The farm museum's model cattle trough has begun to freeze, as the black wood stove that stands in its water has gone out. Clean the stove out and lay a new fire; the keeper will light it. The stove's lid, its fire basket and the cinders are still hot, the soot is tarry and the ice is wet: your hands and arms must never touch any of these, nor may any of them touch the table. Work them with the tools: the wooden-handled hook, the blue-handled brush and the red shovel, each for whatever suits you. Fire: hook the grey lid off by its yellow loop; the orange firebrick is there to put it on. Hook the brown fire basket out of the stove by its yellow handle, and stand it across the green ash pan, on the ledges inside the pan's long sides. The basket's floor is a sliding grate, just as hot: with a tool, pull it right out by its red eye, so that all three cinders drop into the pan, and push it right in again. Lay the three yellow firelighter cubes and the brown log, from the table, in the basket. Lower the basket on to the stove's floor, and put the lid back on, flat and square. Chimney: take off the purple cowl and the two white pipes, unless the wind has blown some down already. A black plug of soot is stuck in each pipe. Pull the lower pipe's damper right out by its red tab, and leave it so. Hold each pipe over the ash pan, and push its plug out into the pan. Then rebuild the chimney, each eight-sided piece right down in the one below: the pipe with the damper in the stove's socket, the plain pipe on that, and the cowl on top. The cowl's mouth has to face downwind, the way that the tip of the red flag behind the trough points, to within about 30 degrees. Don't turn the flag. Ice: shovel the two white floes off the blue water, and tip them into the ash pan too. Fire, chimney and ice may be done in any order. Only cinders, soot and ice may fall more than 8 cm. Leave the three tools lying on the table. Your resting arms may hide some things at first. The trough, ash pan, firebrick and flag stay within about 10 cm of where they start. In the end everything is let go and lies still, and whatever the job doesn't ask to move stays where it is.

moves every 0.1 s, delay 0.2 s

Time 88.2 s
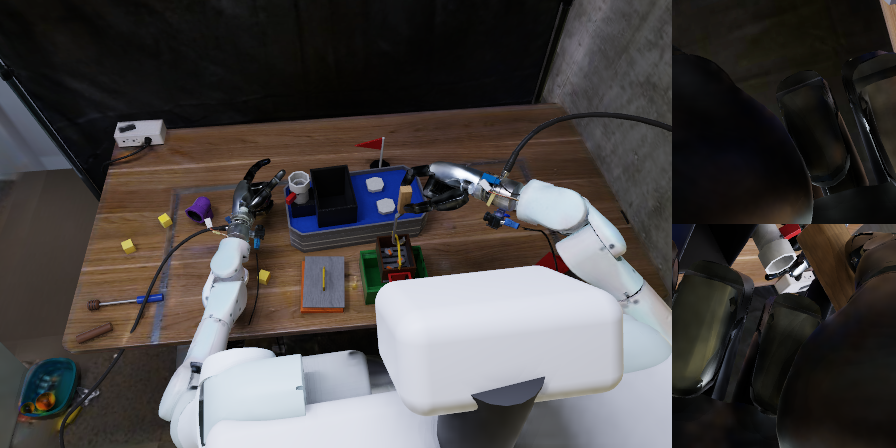C554 R533681395410541483517496401015e642688308 L462721452580479556458547578094e441703306

R500510500
R500511499
R500509499
R500509499
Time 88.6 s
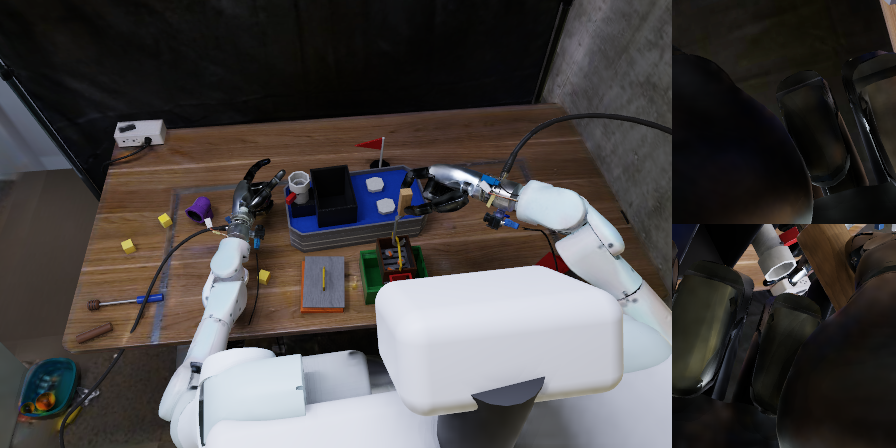C554 R533683395410541483517497402015e642688307 L462721452580479556458547578094e441703306

R499509500
R499508500
R500505499
R500503499
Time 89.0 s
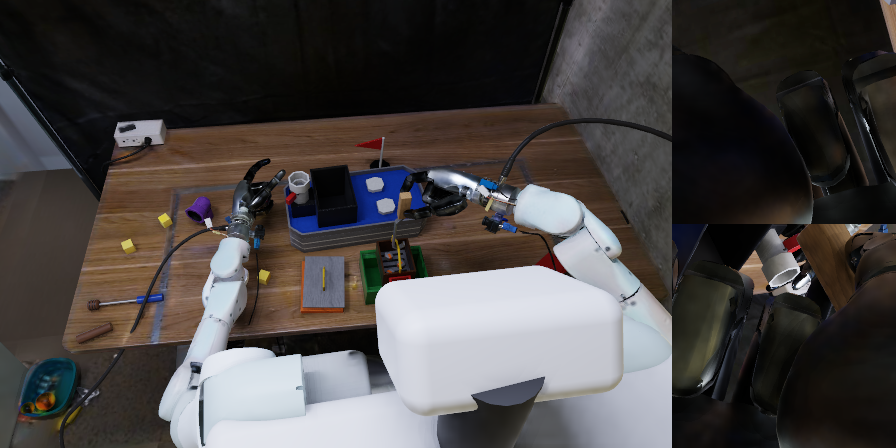C554 R533686395410541483517496402015e642688306 L462721452580479556458547578094e441703306

hold
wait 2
R500506501
R499511500
R499515499
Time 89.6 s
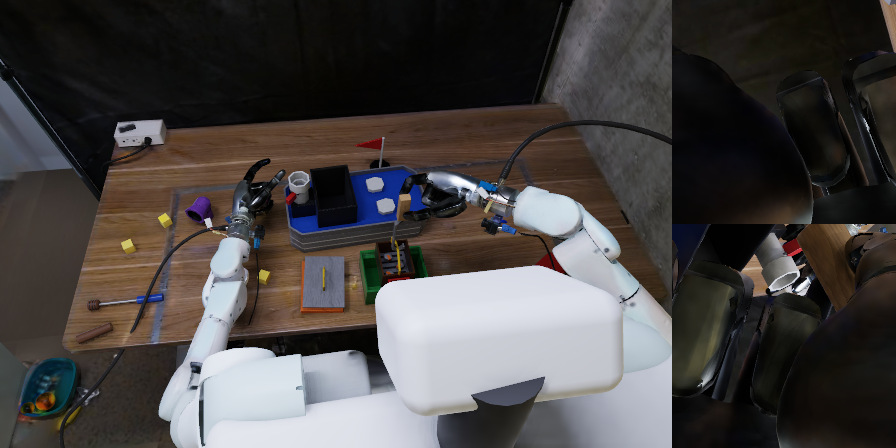C554 R533687395410541483517497401015e642689304 L462721452580479556458547578094e441703306

R499516498499501500490
R493511498
R486506496
R482501495
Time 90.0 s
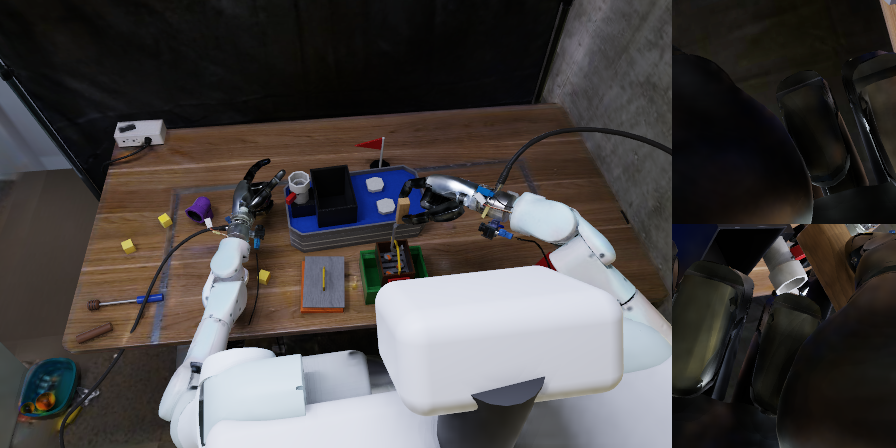C554 R533691395410541485515497401015e641689304 L462721452580479556458547578094e441703306

R482500496
R490496489
R498491482
R502495474
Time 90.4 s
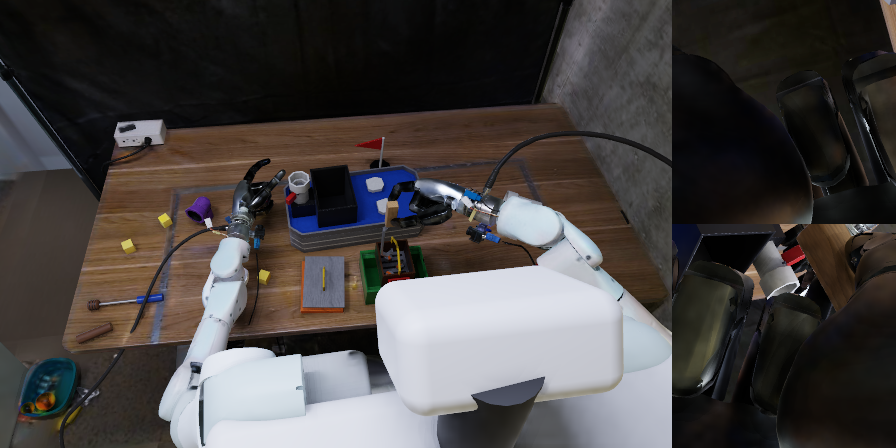C554 R527691393410540484516497401015e641690304 L462721452580479556458547578094e441703306

R503501471
R503505478
R506507484
R509508487
